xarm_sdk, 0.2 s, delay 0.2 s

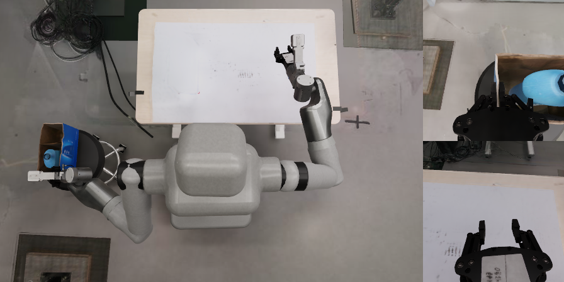R 512 -295 213, 83 11 -55, 14 -99 1, 41. L -4 704 39, -3 79 -62, 100 4 0, 4. Camera -10 7 1323, 13 -1 -99, 1 -100 1
right.set_servo_cartesian([512.3, -294.5, 213.5, 179.2, -56.9, 8.5])
right.set_gripper_position(504)
left.set_servo_cartesian([-4.0, 704.1, 39.3, 179.8, -51.9, 92.4])
left.set_gripper_position(43)

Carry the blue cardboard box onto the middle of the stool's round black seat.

right.set_servo_cartesian([512.4, -294.6, 213.6, 179.1, -56.9, 8.7])
right.set_gripper_position(511)
left.set_servo_cartesian([-22.4, 706.8, 30.5, 179.8, -52.1, 93.9])
left.set_gripper_position(0)
